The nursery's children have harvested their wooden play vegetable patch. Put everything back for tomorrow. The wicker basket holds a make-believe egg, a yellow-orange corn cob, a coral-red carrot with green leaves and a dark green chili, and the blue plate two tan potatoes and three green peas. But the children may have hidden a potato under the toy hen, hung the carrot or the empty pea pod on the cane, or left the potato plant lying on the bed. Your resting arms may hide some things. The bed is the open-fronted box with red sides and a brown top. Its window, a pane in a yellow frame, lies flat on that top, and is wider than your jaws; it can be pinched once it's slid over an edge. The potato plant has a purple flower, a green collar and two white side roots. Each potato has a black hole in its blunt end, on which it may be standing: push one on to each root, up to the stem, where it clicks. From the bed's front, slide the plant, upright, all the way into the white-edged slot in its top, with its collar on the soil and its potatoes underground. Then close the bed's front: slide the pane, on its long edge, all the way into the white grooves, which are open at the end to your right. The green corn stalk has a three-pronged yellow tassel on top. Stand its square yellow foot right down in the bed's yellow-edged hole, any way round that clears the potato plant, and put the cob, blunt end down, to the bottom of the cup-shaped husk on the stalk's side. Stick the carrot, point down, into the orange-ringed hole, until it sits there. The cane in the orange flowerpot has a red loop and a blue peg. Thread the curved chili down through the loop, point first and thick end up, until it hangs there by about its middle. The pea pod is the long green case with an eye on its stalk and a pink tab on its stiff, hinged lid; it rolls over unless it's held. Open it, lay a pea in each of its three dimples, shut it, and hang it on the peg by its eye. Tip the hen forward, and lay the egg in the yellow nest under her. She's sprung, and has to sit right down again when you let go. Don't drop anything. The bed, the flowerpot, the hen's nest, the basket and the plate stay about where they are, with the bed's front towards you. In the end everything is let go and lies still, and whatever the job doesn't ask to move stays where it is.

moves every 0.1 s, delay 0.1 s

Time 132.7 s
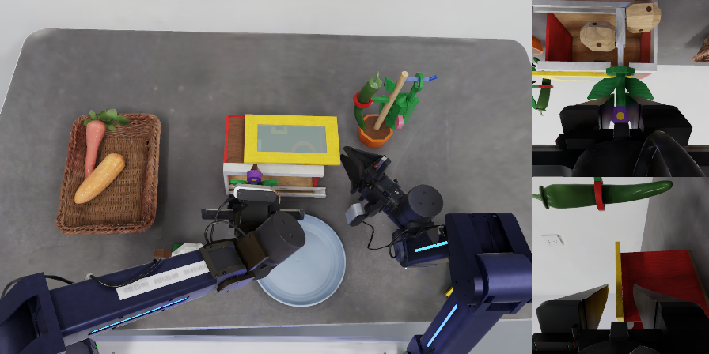C565 R548686352437499577498600500031 L504676328501544590400502500012

hold
hold
hold
R496500506
R493499510
R492500511
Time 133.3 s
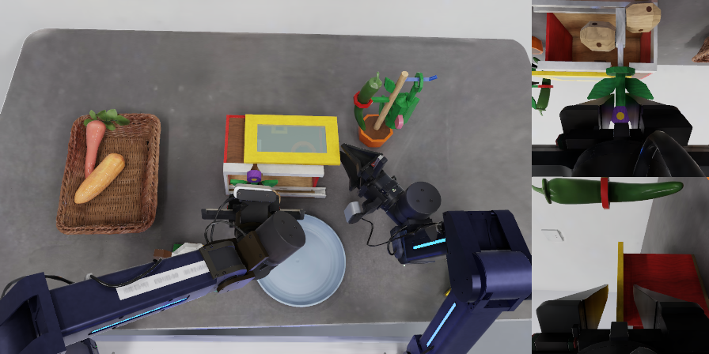C565 R547685353436499577501600502031 L504676328501544590400502500013

R494501510
R495501508
R498501505
R498502505
R497501506
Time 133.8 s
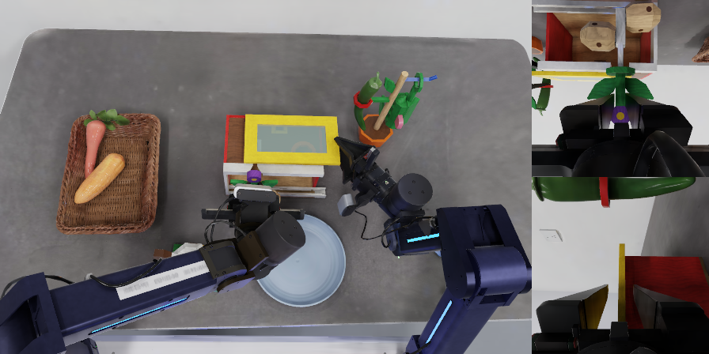C565 R544685356436499577500600502031 L504676328501544590400502500013

R496501507
R497501506
R499502504500501500470
R500501502500501500470
R500500501500501500483
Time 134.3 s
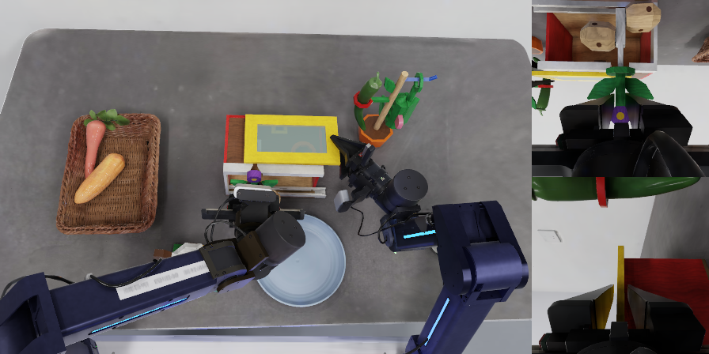C565 R543685358436499577500600502012 L504676328501544590400502500013

R500501501499501500493
R501501501500501500493
R501500501500501500493
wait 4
R504495498
R507491494
R518479488495500500493
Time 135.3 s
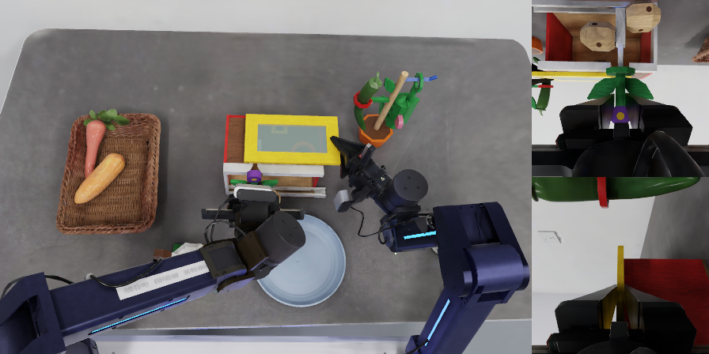C565 R543685358437499578501600501008 L504676328501544590400502500013

R526468483491499501493
R534462478485498501493
R539467475478497501493
R542471473473496502493
R543474471470496503493
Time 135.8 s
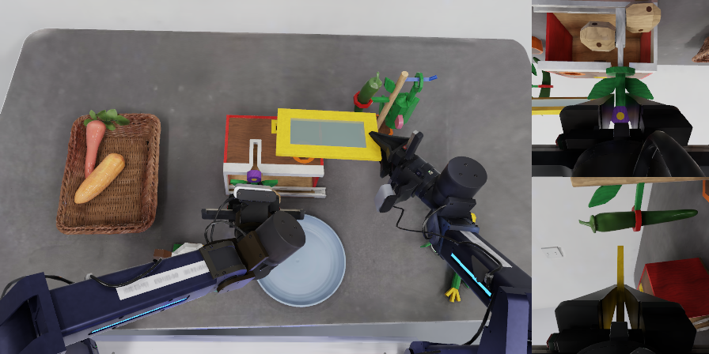C565 R561668351440515579501598483008 L504676328501544590400502500013

R543483469465496504493
R543489467462496504493
R538505468458496505493
R531516470457496507493
R521535477458496507493
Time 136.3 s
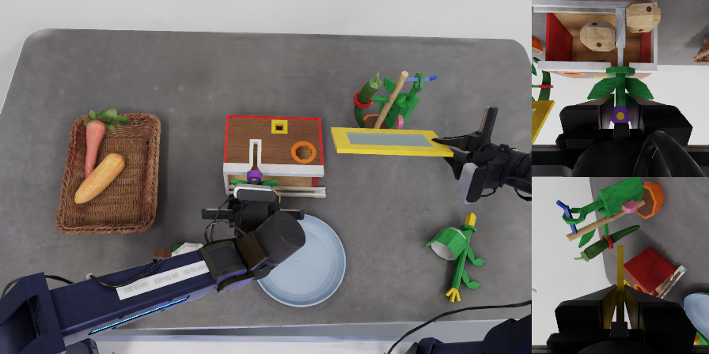C565 R586662341441554559500574432008 L504676328501544590400502500013

R516545484460498506493
R507554493465499505493
R502556499469501505493
R495554504474501505493
R493553506477502505493
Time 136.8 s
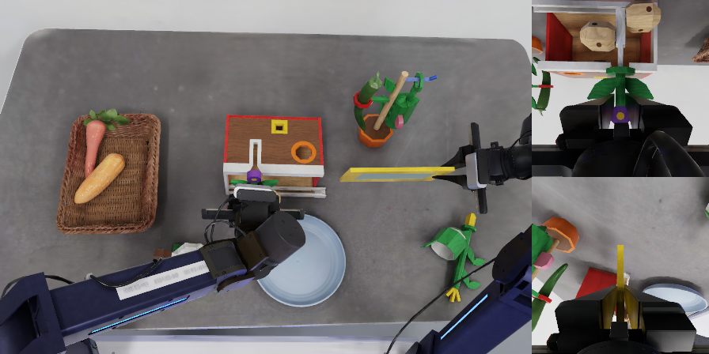C565 R593688337438577518501523403008 L504676328501544590400502500013

R492538506484503504493
R493526505489503504493
R494508505495503504493
R494500502498502505493
R495497501499502504493
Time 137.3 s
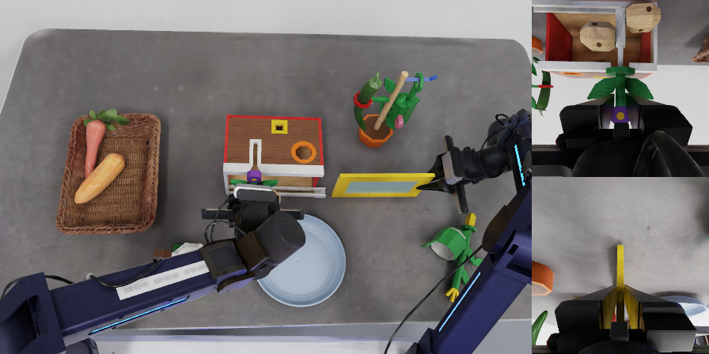C565 R592704339438578502500503400008 L504676328501544590400502500013

R495497501499502503493
R495497501499502503493
R496497501500501504493
R496497501500501503493
R496496501500501503493
R497496501
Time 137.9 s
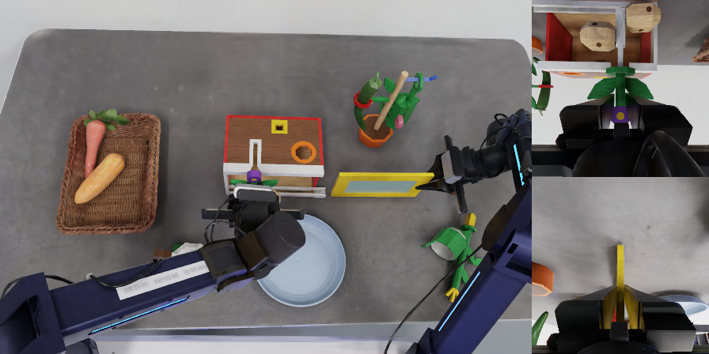C565 R592704339437578502499502400008 L504676328501544590400502500013

R497497500
hold
hold
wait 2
L501500506
L501500512501499501490
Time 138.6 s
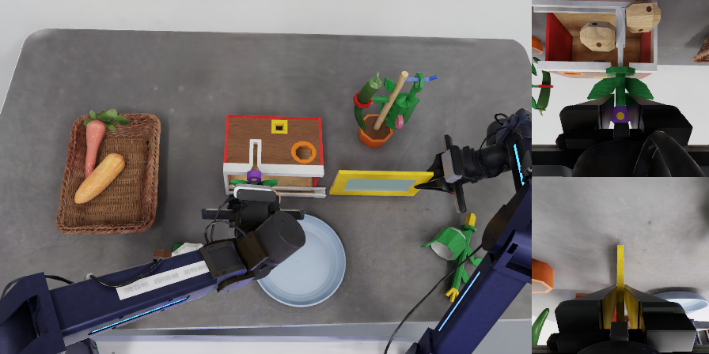C565 R591703339435576503498502400008 L504676329501544590400502500013

L501499517
L501499518
L501500520
L502501520
L503501520
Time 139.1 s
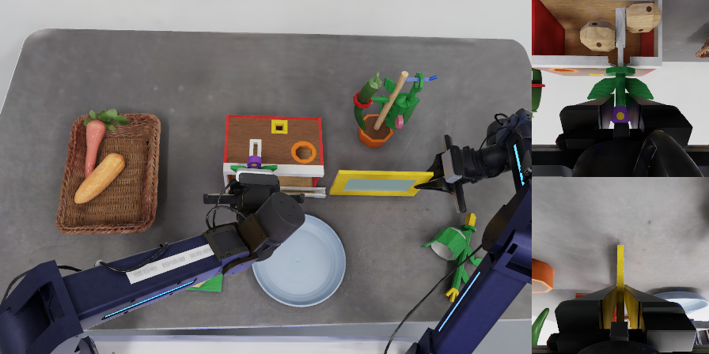C565 R591703339435576503498502400008 L504676337499543590400501498013

L503500520
L503500522
L501500523
L501501515
L501501512
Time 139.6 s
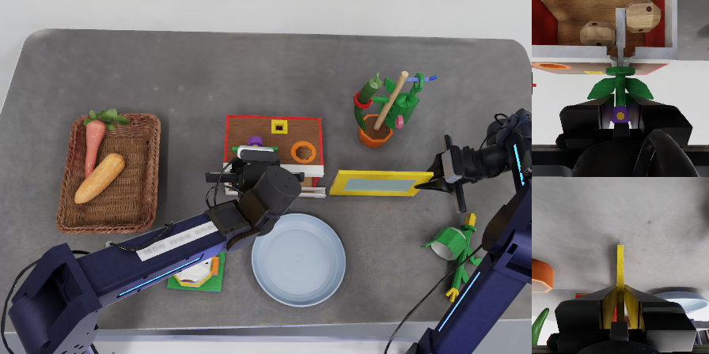C565 R591703339435576503498502400008 L504676346499543590400501499013

L502501512
L502501513
L501501511
L501501509
L501501509
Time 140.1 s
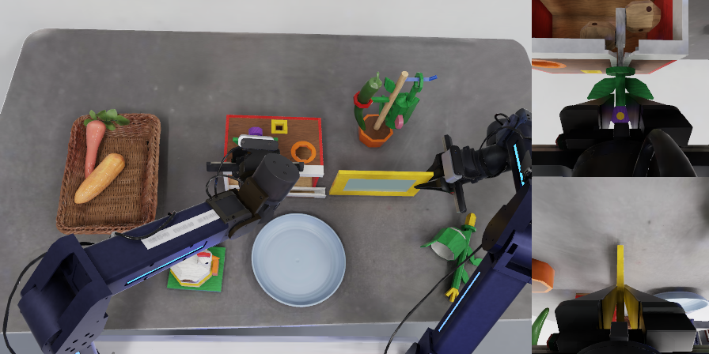C565 R591703339435576503498502400008 L504676352499543590400501499013

L501502509
L501502506
L501503503
L501504502
L501504502
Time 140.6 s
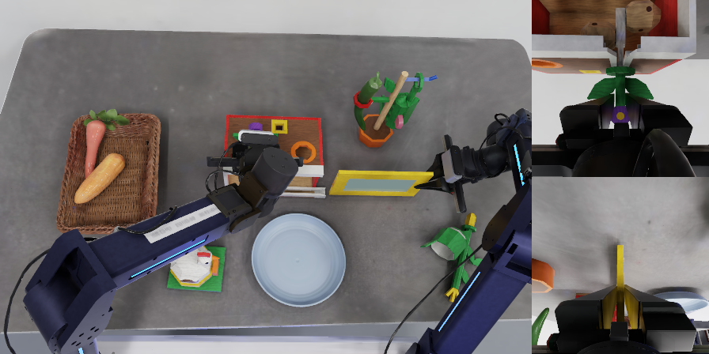C565 R591703339435576503498502400008 L504676354499543590400501499013

L501503501
L501502501
L501502501
L501502501
L501502501
hold
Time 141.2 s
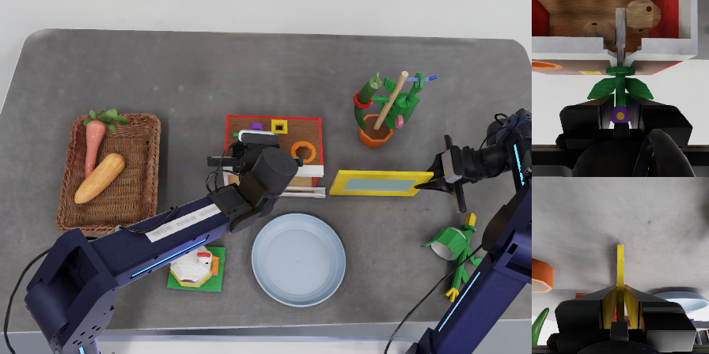C565 R591703339435576503498502400008 L504677354500543590400501499013

hold
hold
hold
R497500500
R495501500500501500493
R495500501
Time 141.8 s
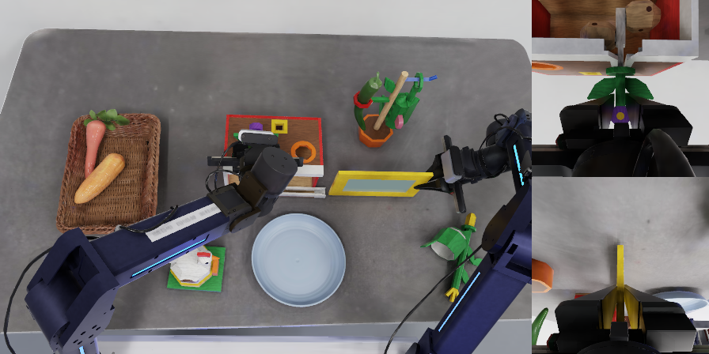C565 R590703339435576502499502400008 L504677355500543590400501500013

R495500502
R494500502
R493501502
R493501502
R494500502
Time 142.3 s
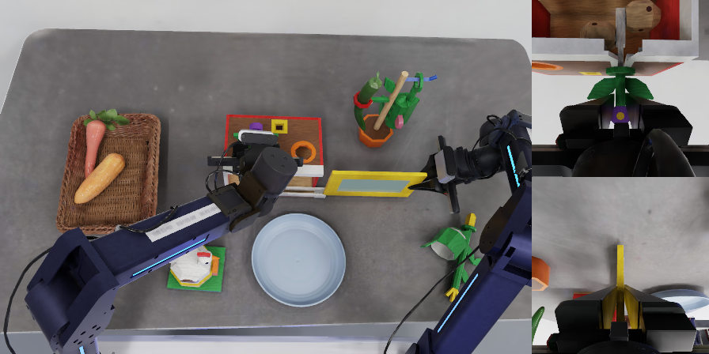C565 R587703338435576502498502400008 L504677355500543590400501500013

R494500502
R493500502
R493500502
R493500501
R493501501
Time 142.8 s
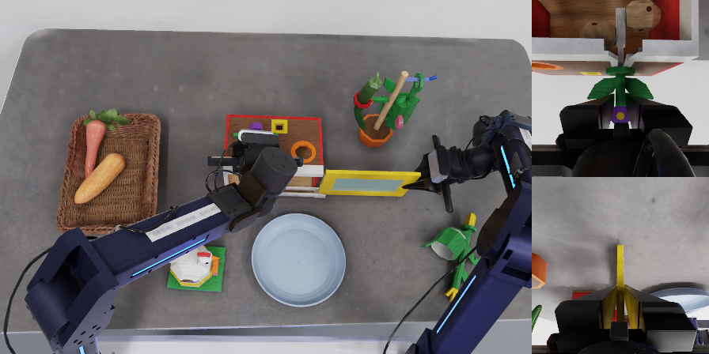C565 R584703339435576503498502400008 L504677355500543590400501500013

R493501501
R493500501
R493500501
R493500501
R493501502
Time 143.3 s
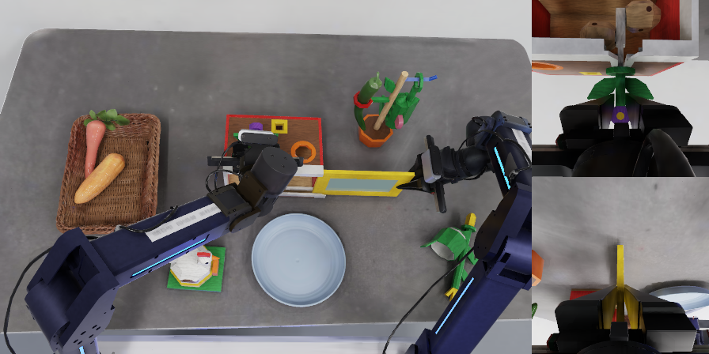C565 R581703339435576503498502400008 L504677355500543590400501500013

R496501501
hold
hold
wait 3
R488500502
R475500502
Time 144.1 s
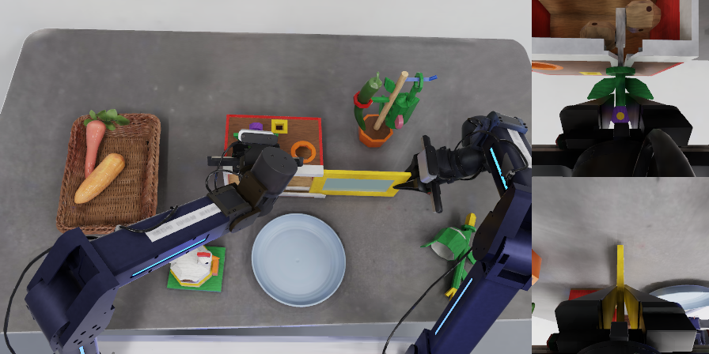C565 R579703339435576503498502400008 L504677355500543590400501500013

R467500502
R466500502
R468500502
R467500502
R467500502
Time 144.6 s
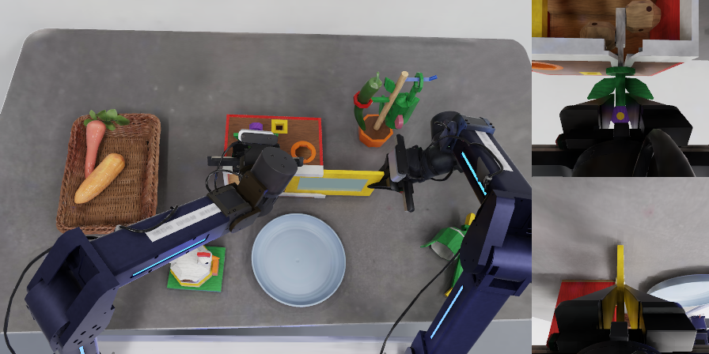C565 R564703339436577503498501400008 L504677355500543590400501500013

R467499503501501501493
R468499503
R468499503
R471499503
R474499503
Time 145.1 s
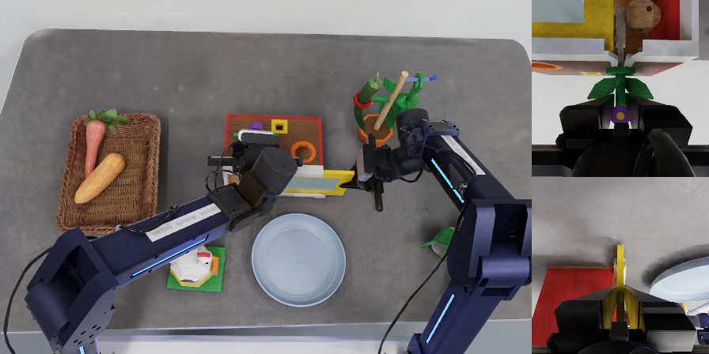C565 R549703339436577503497501400008 L504677355500543590400501500013

R477499503
R478500503
R487500503501500500515
R496500503501500500515
R501500503501500499512
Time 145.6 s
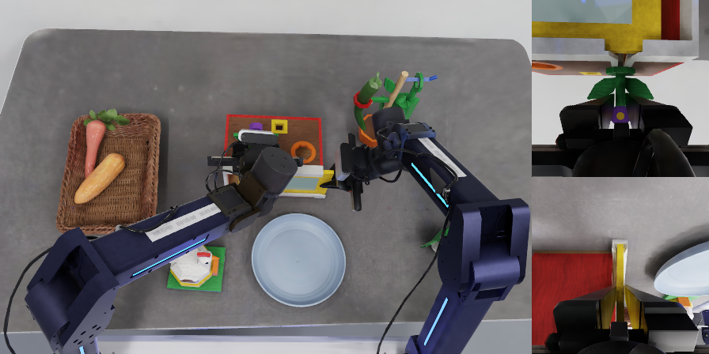C565 R539703339435576502498501400015 L504677355500543590400501500013

R502501504
R502501504
R502502504
R502502504
R508496504
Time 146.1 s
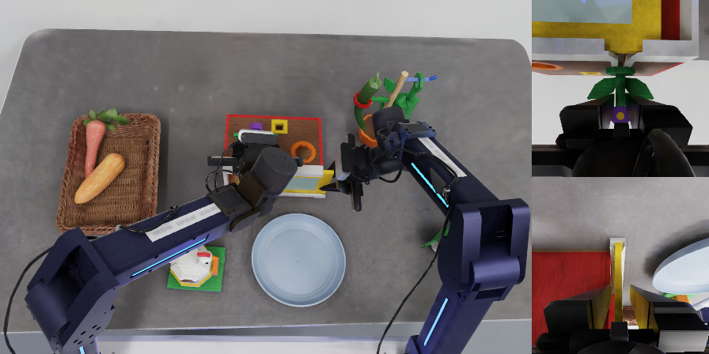C565 R539703339434576502498500400021 L504677355500543590400501500013

R513489503
R516485500
R516485495
R510492495498500500479
R504497495498500500479
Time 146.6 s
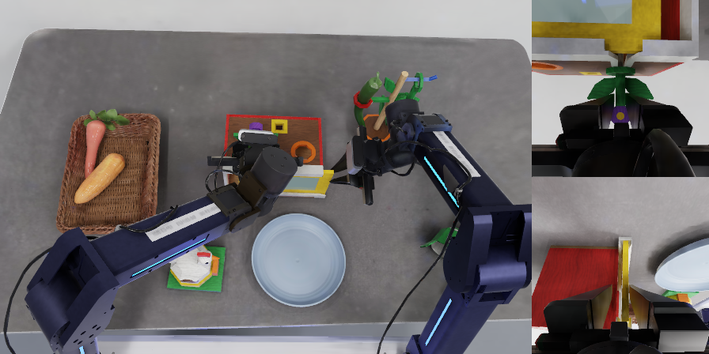C565 R544697341435576504497503400016 L504677355500543590400501500013

R501500497499500500491
R501500498499500500494
R501500498499500500494
R501500498499500500494
R496500498
R491500499
R488500499
R488500499
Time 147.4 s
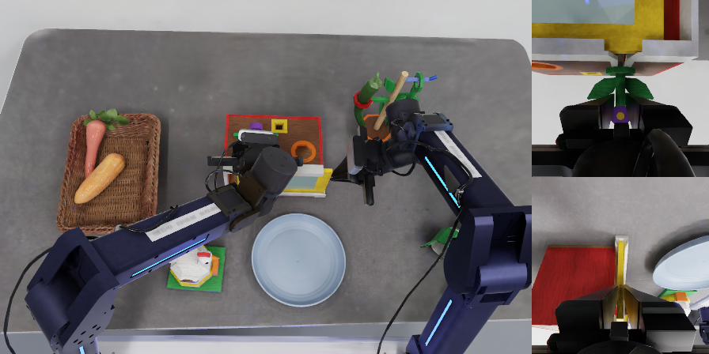C565 R543697340436576504498503400007 L504677355500543590400501500013

R490500499
R490500499
R490500499
R490500499
R492500499
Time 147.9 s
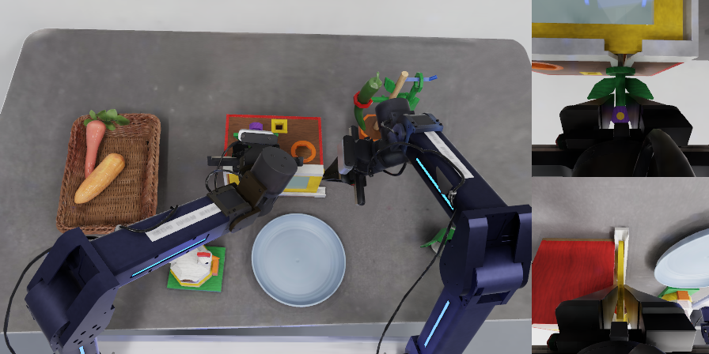C565 R539697340436577504498503400007 L504677355500543590400501500013

R495500499
R497500499
R497500499
R497500499
R497500499
R498500499
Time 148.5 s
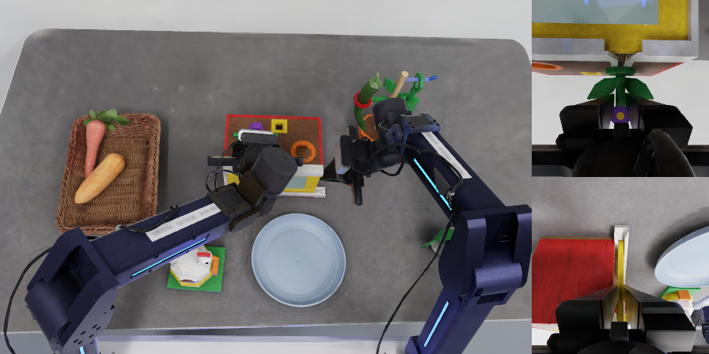C565 R538697340436577504497502400007 L504677355500543590400501500013

R498500499
R498500499
R498500499
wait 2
L501498500501500500514
L501496500500500500513
L500492500500500500523
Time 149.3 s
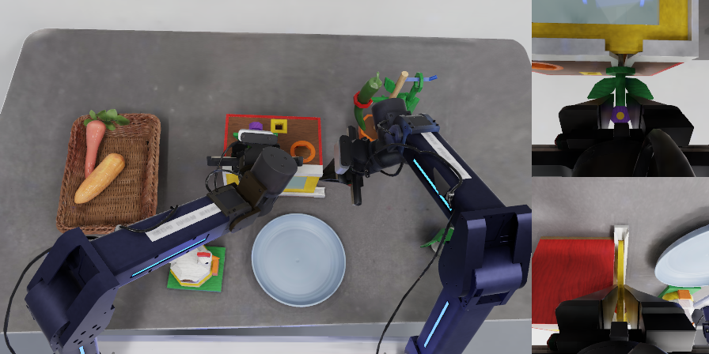C565 R538697340436577504497502400007 L504677355500543590400501499019

L500490500500500500514
L500492500500500500510
L500496499
hold
hold
